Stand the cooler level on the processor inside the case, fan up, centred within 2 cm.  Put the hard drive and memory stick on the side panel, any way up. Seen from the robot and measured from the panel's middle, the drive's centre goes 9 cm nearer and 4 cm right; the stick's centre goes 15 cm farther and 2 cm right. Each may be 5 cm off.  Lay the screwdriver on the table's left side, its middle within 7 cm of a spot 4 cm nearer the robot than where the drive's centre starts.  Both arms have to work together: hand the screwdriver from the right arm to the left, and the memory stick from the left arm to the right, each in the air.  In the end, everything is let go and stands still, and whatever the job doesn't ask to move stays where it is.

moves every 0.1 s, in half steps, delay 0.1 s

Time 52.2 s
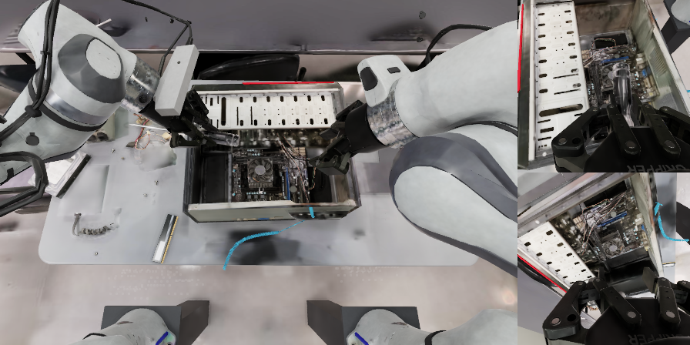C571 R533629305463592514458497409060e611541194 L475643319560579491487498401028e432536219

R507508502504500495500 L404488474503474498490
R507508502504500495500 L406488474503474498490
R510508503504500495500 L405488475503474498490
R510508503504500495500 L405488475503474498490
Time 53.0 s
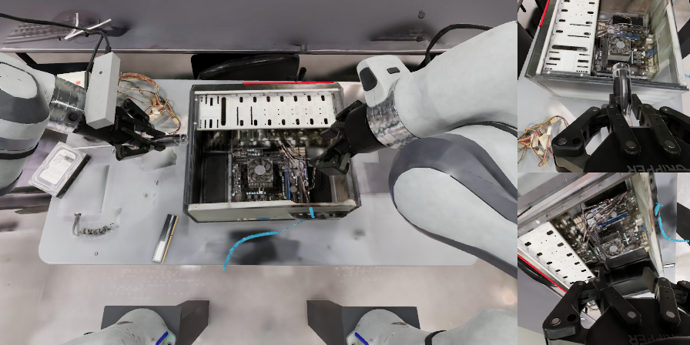C571 R533629305465592515458498409060e611541194 L446644317560579506513498401028e431535211

R504506502 L409506477504476499490
L410514476504476499490
L413524479504478499490
L416532479504478502490
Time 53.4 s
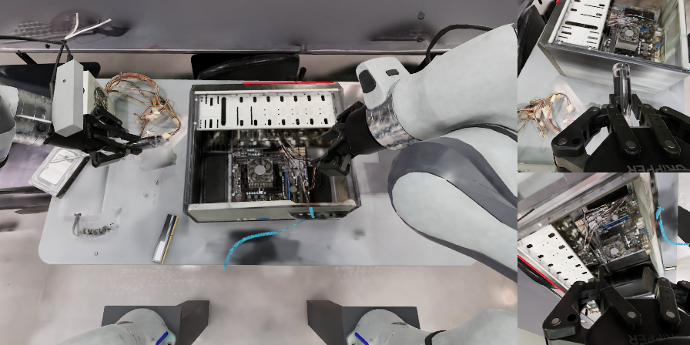C571 R534630305466593515458499409060e611541194 L432646316560579514525498403028e430535210

L419542484504480502490
L425552488503482500490
L431564490503484498490
L435574495503486498490
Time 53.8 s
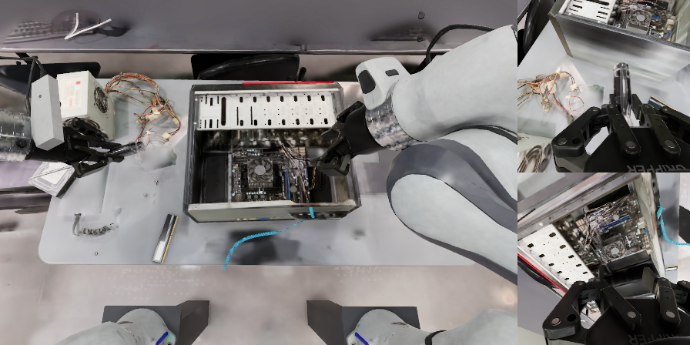C571 R534630305466593516458500409060e611541194 L420652313557580520534499406028e428535212

L440582498502488496490
L444588500500490497490
L447590500500490497490
L448590502503492498490
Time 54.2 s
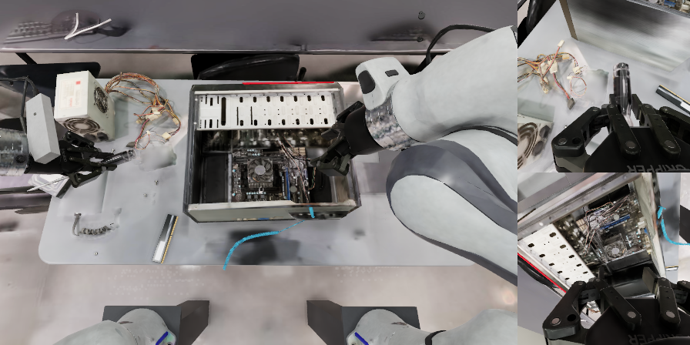C571 R534630305466593516458500409060e611541194 L412664312556580523539499408028e422536219

L450588504503492498490
L451588505503492498490
L455588507502492496490
L460588511502494496490
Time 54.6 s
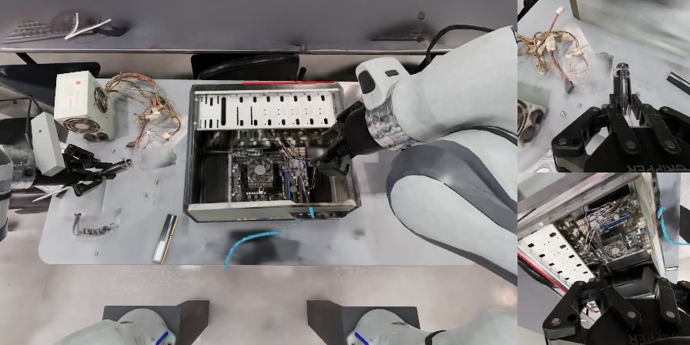C571 R534630305466593516458500409060e611541194 L406677311555580525543499410028e416538228

L470568510
L480562510
L486556511
L490552510
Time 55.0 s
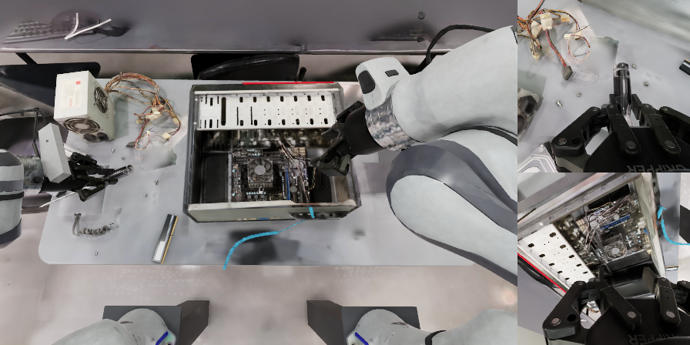C571 R534630305466593516458500409060e611541194 L403687311555579525544498410028e411542236

L493542508
L493536508
L496532508
L496524508
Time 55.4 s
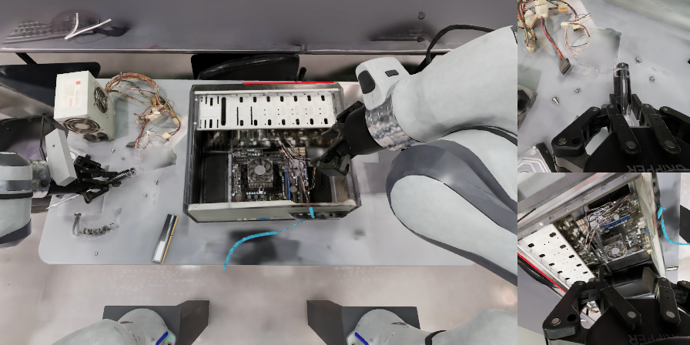C571 R534630305466593516458500409060e611541194 L402692312555579525544498410028e408544241

L496522508
L498522507
L498520507
L498522507
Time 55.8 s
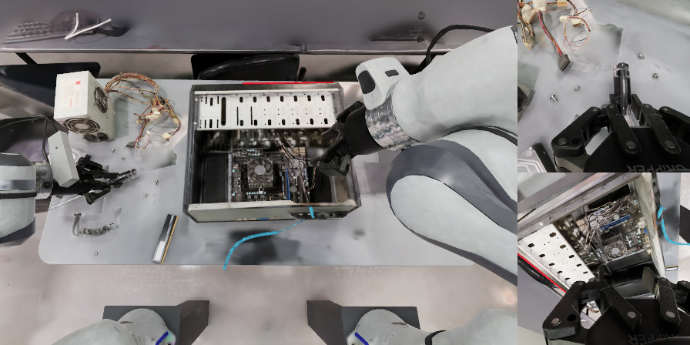C571 R534630305466593516458500409060e611541194 L402694312555579525544498410028e407545243

L499522508
L499520508
L501516507
L501512507
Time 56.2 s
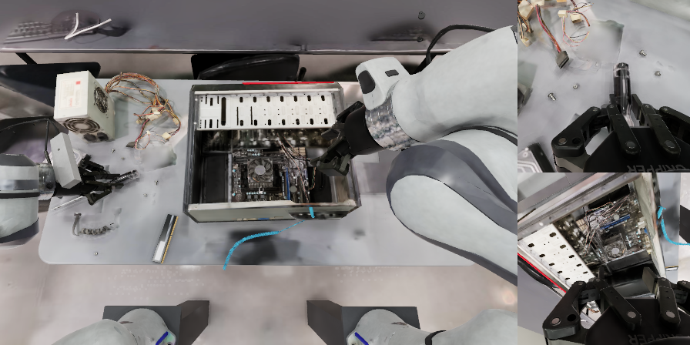C571 R534630305466593516458500409060e611541194 L402697312556579525544498410028e406546244

L501508507
L501506507
L501504507
L501504504
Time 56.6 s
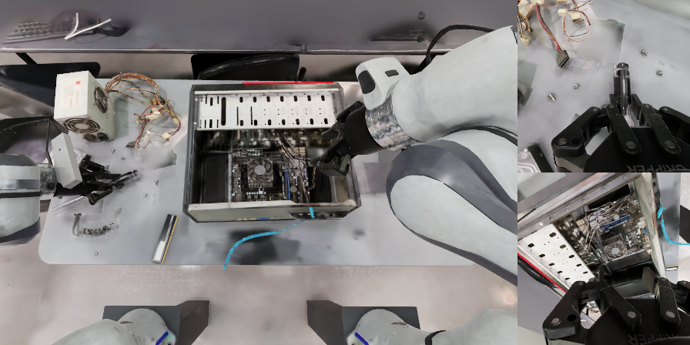C571 R534630305466593516458500409060e611541194 L402697312555579526544499410028e405547245

L498504501
hold
hold
hold
L498502501503498500523
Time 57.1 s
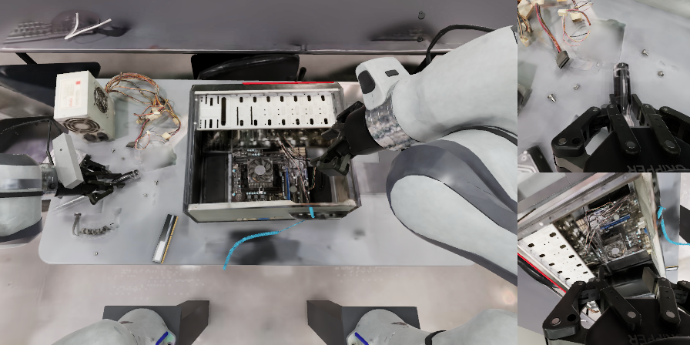C571 R534630305466593516458500409060e611541194 L402697312555579526544499410028e405547245

L498502501502498499523
L500500500500498500523
L499500498500500500515
hold
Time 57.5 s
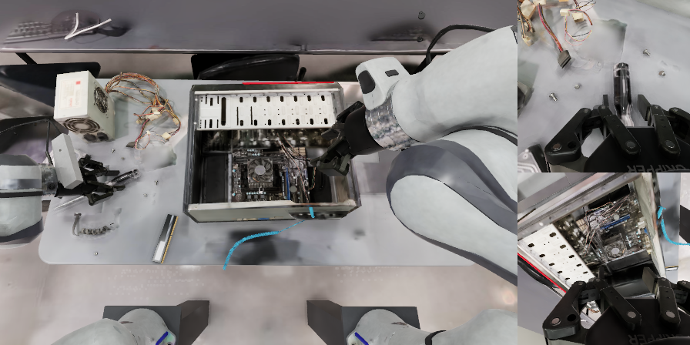C571 R534630305466593516458500409060e611541194 L402697313555579527544500410051e405547245

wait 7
L502476499
L502452499
L504422495500506500500
L504396489498510501500
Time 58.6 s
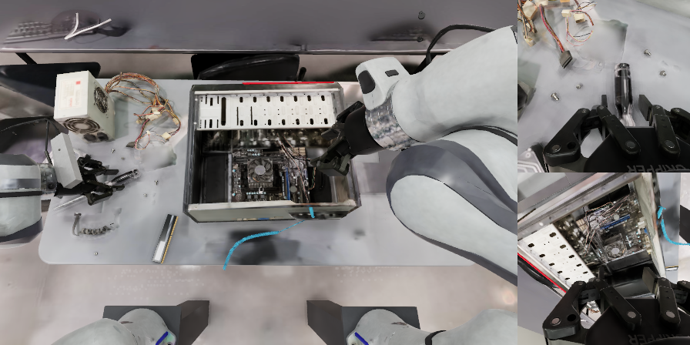C571 R534630305466593516458500409060e611541194 L402696313555579527544501410050e406546243

L507390477498524504500
L509398463499536506500
L513420452499546508500
L516440445499550508500
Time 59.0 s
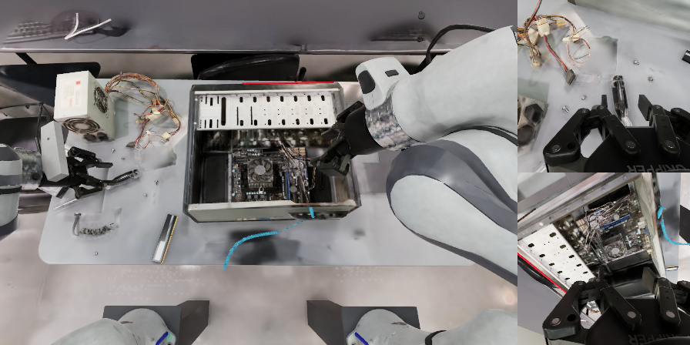C571 R534630305466593516458500409060e611541194 L402683312557580519528503404050e410542237

L516456445499552508500
L514464449500554510500
L512468453500556510500
L513468457501558512500
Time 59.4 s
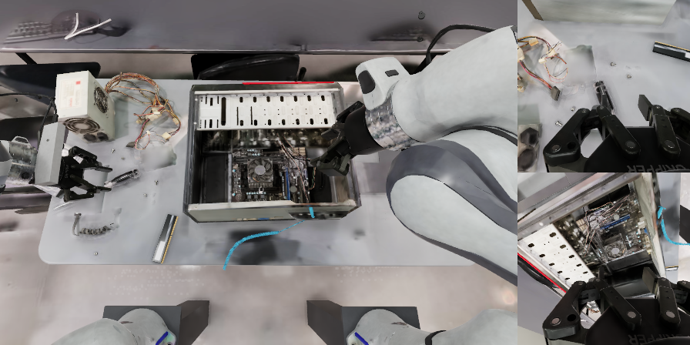C571 R534630305466593516458500409060e611541194 L403680306557582505502504400050e412540234

L514468459501558512500
L517468459501558512500
L517470457501558512500
L516470455501558512500
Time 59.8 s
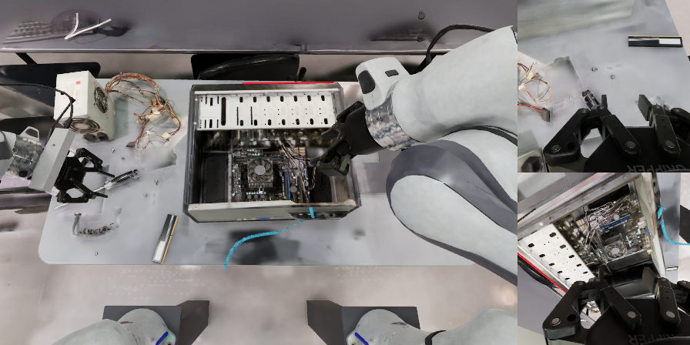C571 R534630305466593516458500409060e611541194 L405679301553584490473505404050e414540233

L517472454503558510500
L518472451503558510500
L521474448503558510500
L523476444504558512500
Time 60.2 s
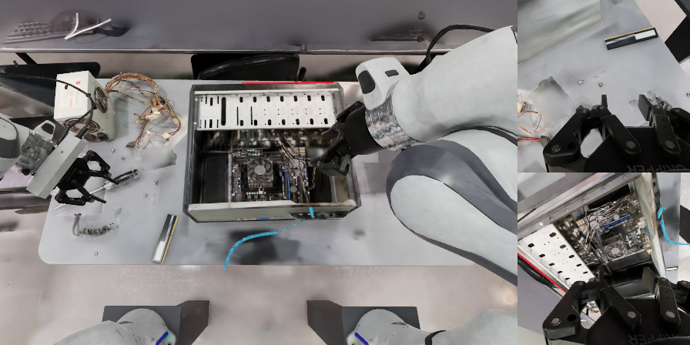C571 R534630305466593516458500409060e611541194 L407677296545586478447506415050e416539231

L526478439504560512500
L530480434504560512500
L532482430505558514500
L533484429507558512500
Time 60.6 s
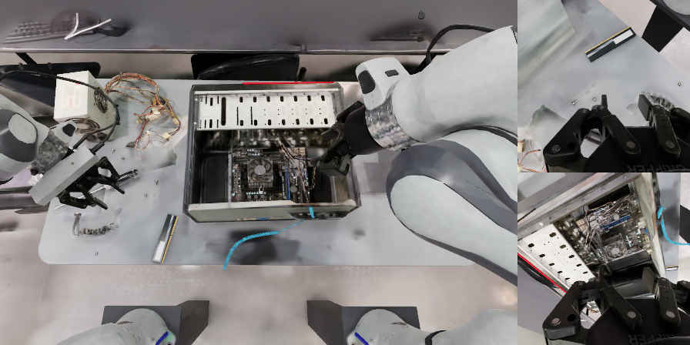C571 R534630305466593516458500409060e611541194 L412677291535588468425506435050e420538228

L535486427510558513500
L536490429511558511500
L539494427511558511500
L541498425513558510500
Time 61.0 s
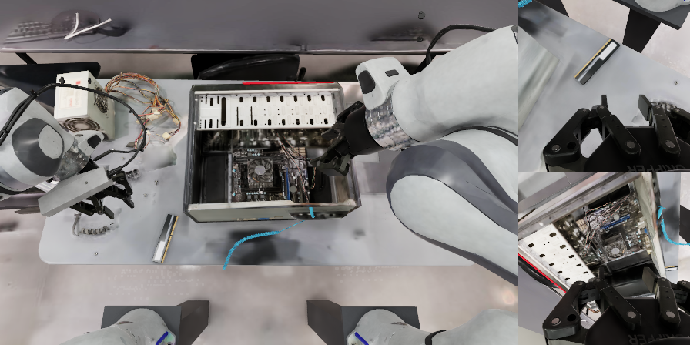C571 R534630305466593516458500409060e611541194 L418678283524590463409507459050e425536223

L544500423513560510500
L547502423516558511500
L529498440513542510500
L524496446513540510500
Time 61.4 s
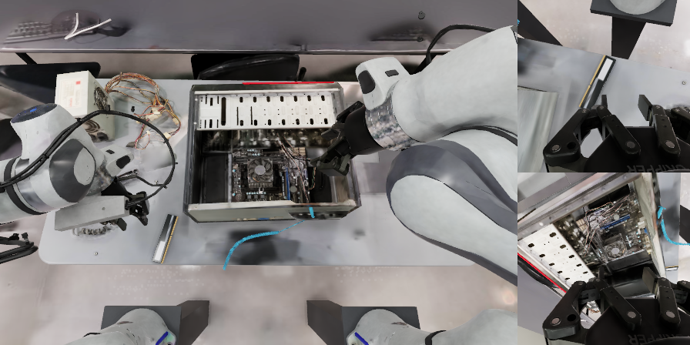C571 R534630305466593516458500409060e611541194 L427680274513591462401507484050e429535215

L518494451512536509500
L518496455512536509500
L512494463511528507500
L510494467511524507500
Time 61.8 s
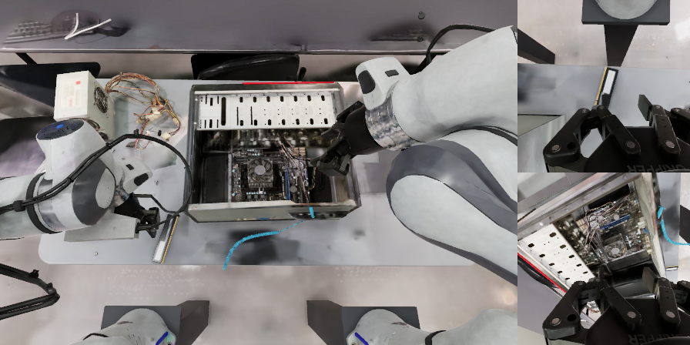C571 R534630305466593516458500409060e611541194 L431681268506593463400507500050e432535210

L508492471511522507500
L508492474511520507500
L506492475509520505500
L504492476509518505500
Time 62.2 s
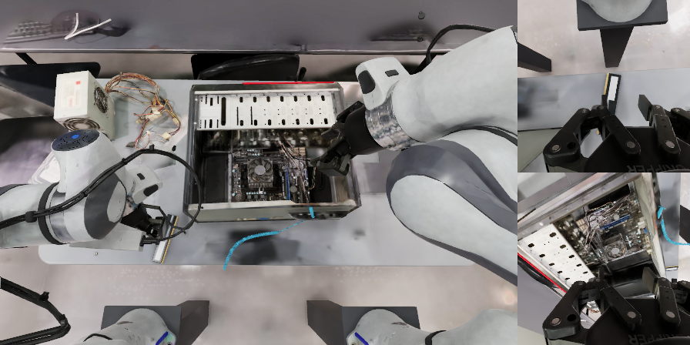C571 R534630305466593516458500409060e611541194 L433682265502593464401506509050e433535206

L506492478509516505500
L506492478509516505500
L504490482509514505500
L502490486508510504500
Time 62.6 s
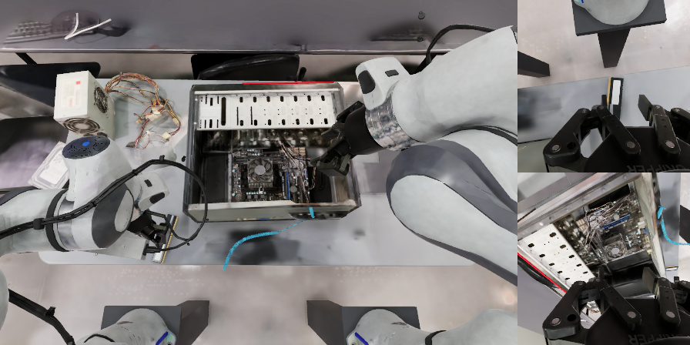C571 R534630305466593516458500409060e611541194 L435683263499593464401506516050e434535204

L497488490508506504500
L497488492508504504500
L495488494508502504500
L495488494508502504500
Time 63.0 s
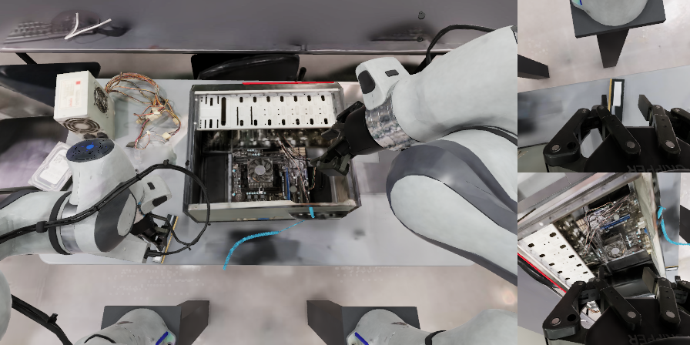C571 R534630305466593516458500409060e611541194 L435683263499594465402505518050e434535203

L495488494508502504500
L495488491508502504500
L495488491507502502500
L495488494507502502500
L496488498507502502500
L497488500507502502500
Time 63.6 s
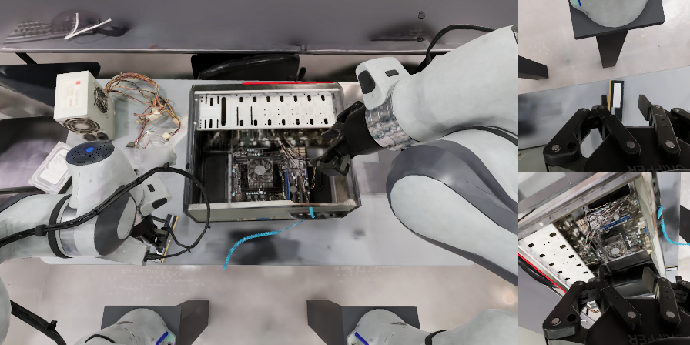C571 R534630305466593516458500409060e611541194 L435683262498594465402505518050e434535201

L497490500507502502500
L497490500507502502500
L497490500506502501500
L497490500
L497490500
L497490500
L497490500
L497490500
L497492500
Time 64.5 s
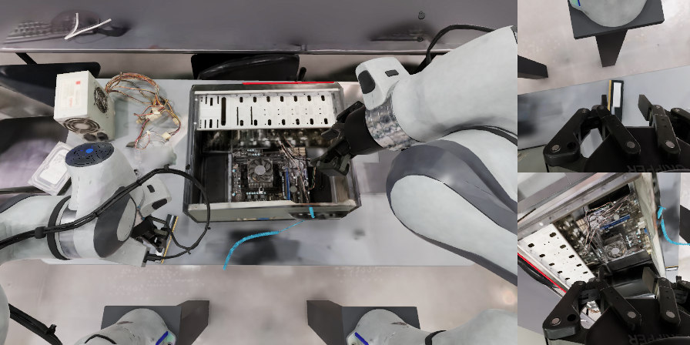C571 R534630305466593516458500409060e611541194 L435682262498594467402504519050e434535199

L497494500
hold
hold
hold
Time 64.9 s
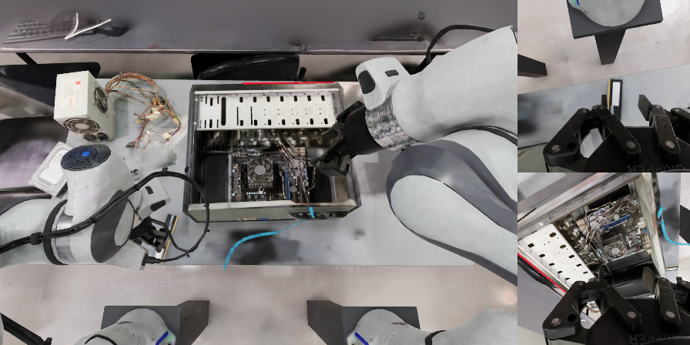C571 R534630305466593516458500409060e611541194 L434681262497595469402504519050e434536197

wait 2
L499520493
L499540486
L500560480
L500572477
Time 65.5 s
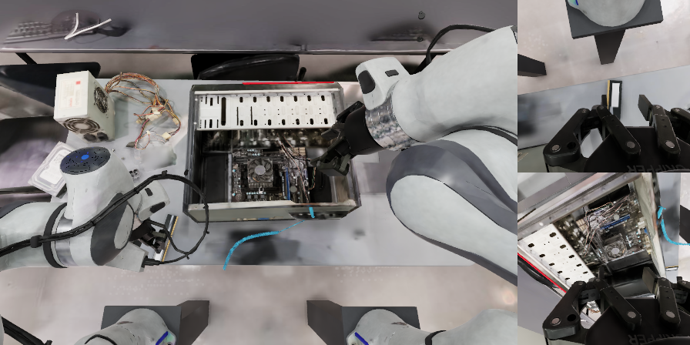C571 R534630305466593516458500409060e611541194 L434683261497595470402503519050e434536198

L504566482
L506560485493498501500
L509554488493500501500
L508542494494498502500
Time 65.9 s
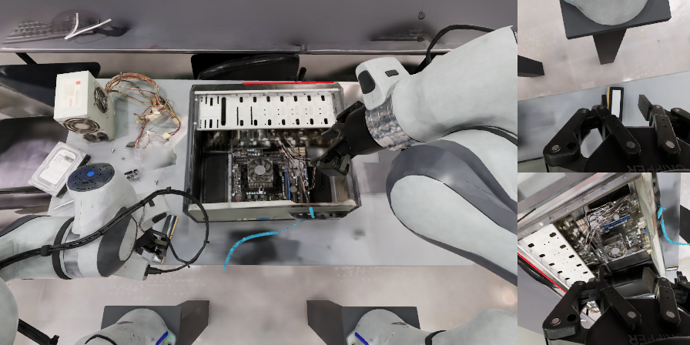C571 R534630305466593516458500409060e611541194 L433690258498595470402504519050e433535204

L505540494
L505536494
L504536492
L504536489494498502500
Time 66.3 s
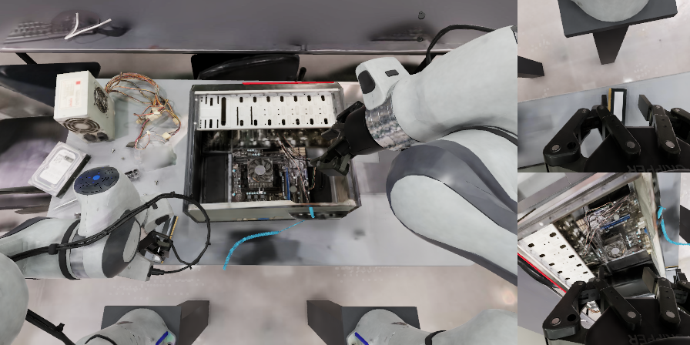C571 R534630305466593516458500409060e611541194 L434694258498595470402504520050e433535210

L502538486494498502500
L502540483494498502500
L502536483494496502500
L501532482492496503500
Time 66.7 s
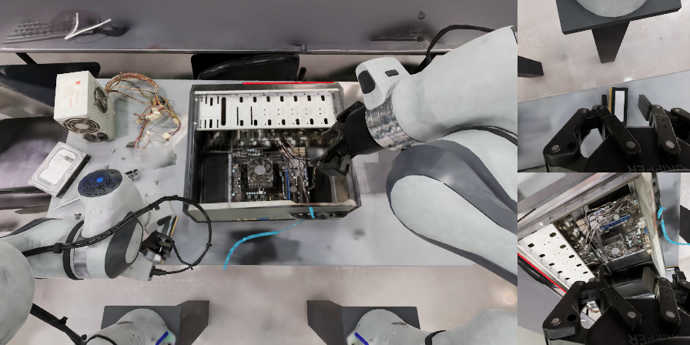C571 R534630305466593516458500409060e611541194 L434696258498596471402504521050e432535213

L500526480492496503500
L498522481492496503500
L499520483494496502500
L499520483494496502500
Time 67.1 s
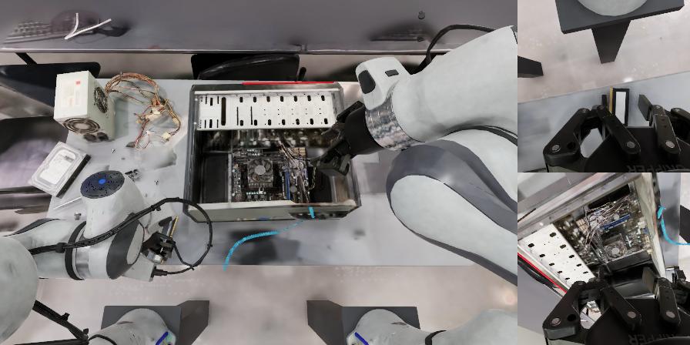C571 R534630305466593516458500409060e611541194 L434697258498596471402504521050e432535215

L499520483492496503500
L498520481492496503500
L498520481492496503500
L498520481492496503500
L498520481492496503500
L498520481492496503500
L498520481491496502500
L498520481491496502500
L501518484493496501500
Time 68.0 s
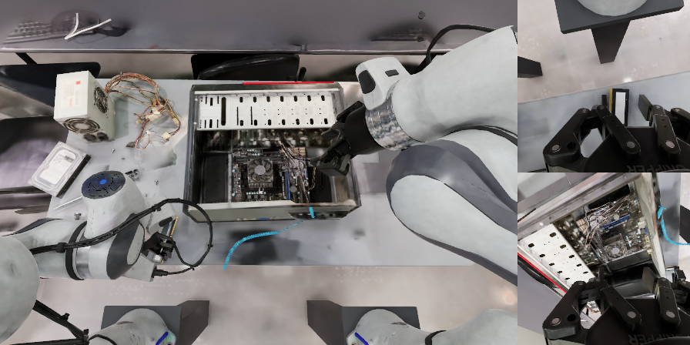C571 R534630305466593516458500409060e611541194 L434697257497595470402503520050e432535215

L501516489496496501500
L501514492
L501512492
L501512492
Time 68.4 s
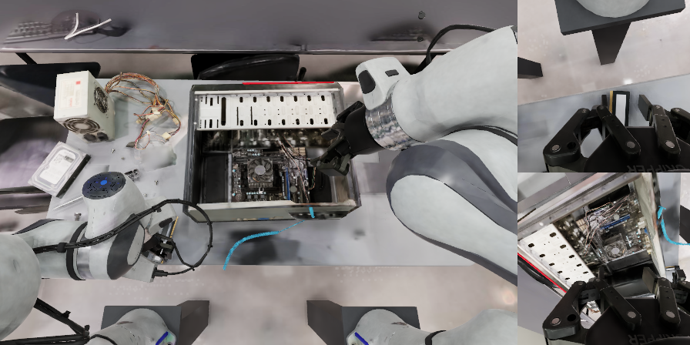C571 R534630305466593516458500409060e611541194 L434698257497595470402504520050e432535216

L500512490
L500512490496496501500
L500512490
L500512490
L500512490
L501512492
L501510494
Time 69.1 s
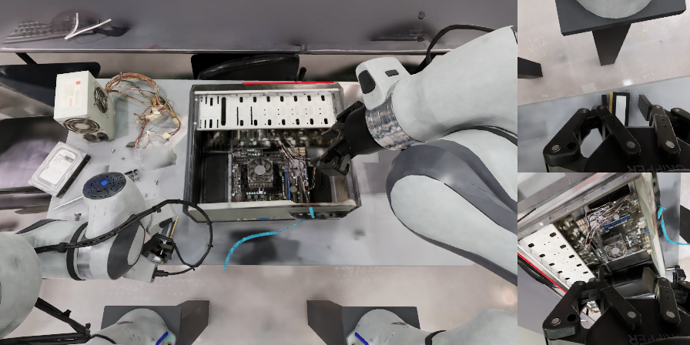C571 R534630305466593516458500409060e611541194 L434698256497595469402503519050e432535217

L503506500
L501502504
L502500506
L501500507
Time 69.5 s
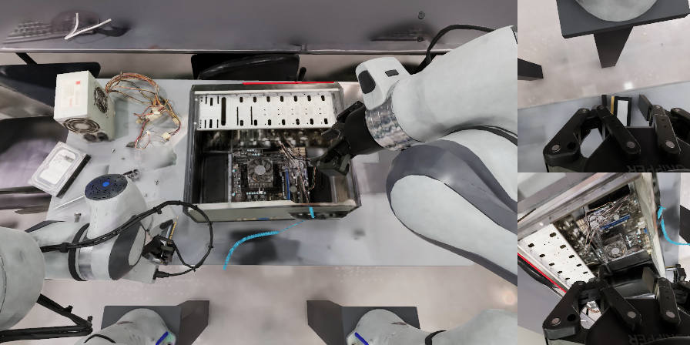C571 R534630305466593516458500409060e611541194 L434699255498595467402504518050e432536219

L501498507
L501498507
L501498507
L501498507
L501498507
L501498507
L501498507501502502460
L501498507500500500460
L501498507500500500460
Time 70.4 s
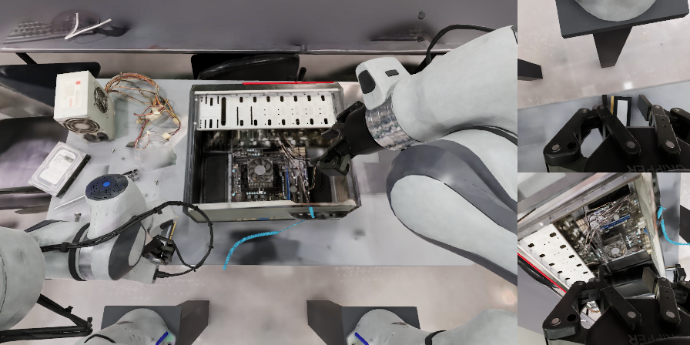C571 R534630305466593516458500409060e611541194 L433699255497595468402503518035e432536219

L502496503499500498466e501500494
L504496502499502498474
L504496502499502498474
L504496502499502498474
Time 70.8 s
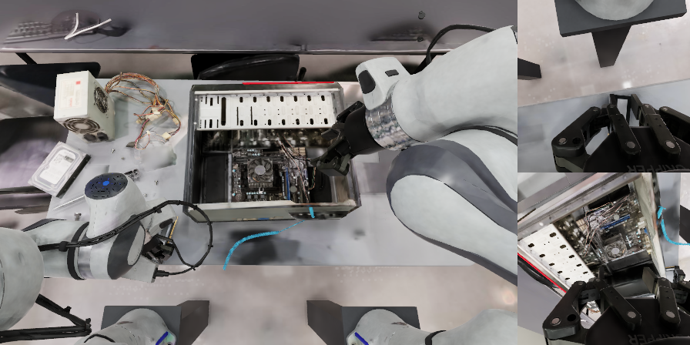C571 R534630305466593516458500409060e611541194 L433699256497595468402503518027e432536219

L504496502
L504496502
L504496502
L504496502
L501478504
L496460508
L493438513
L486418521
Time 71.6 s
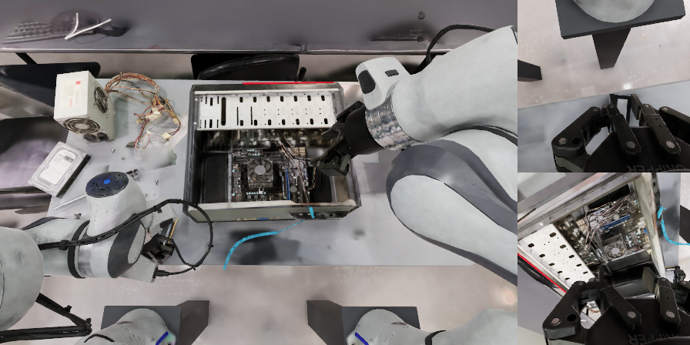C571 R534630305466593516458500409060e611541194 L433698255496594465402503518027e432535216

L484408525506500498490
L483404523508500497490
L488426517509500495490
L496448511508500494490
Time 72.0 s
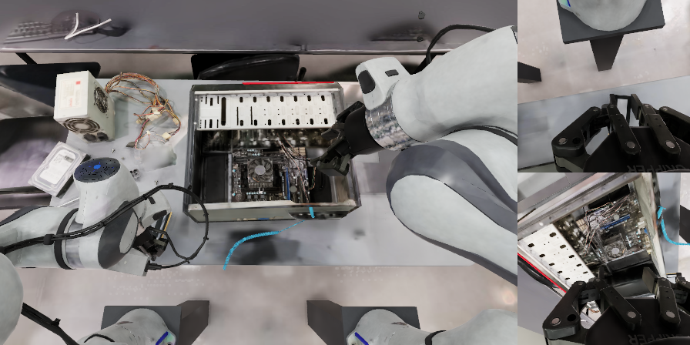C571 R534630305466593516458500409060e611541194 L430687258494594465402501518027e434535206

L502468506507500492490
L506480501504500492490
L507486499504500492490
L507486499504500492490
